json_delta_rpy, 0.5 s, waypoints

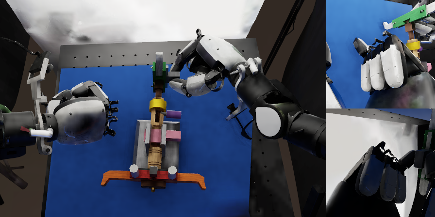R 550 -13 90, 3 99 -10, -100 3 0, 11, tips 47 92 64, 49 54 69, 27 75 4, 40 74 -11, 54 71 -26. L 519 175 66, 46 11 -88, -11 -98 -18, 41, tips 28 -109 73, 29 -44 76, 13 -73 13, 26 -76 -3, 41 -77 -15. Camera 174 17 684, 46 -1 -89, -2 -100 0

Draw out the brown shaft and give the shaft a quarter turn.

{"right": {"position": {"x": -0.1, "y": 0.0, "z": -2.9}, "rotation": {"roll": 3.7, "pitch": -0.1, "yaw": -0.2}, "grip": 0.00, "thumb": {"thumb_x": 0.0, "thumb_y": 0.1, "thumb_z": 0.0}, "index": {"index_x": 0.0, "index_y": -0.1, "index_z": 0.0}}, "left": {"position": {"x": 0.1, "y": 0.1, "z": 0.2}, "grip": 0.50, "thumb": {"thumb_x": 0.2, "thumb_y": 0.7, "thumb_z": -0.1}, "index": {"index_x": 0.0, "index_y": -0.7, "index_z": -0.2}, "middle": {"middle_x": -0.1, "middle_y": 0.0, "middle_z": -0.1}}}
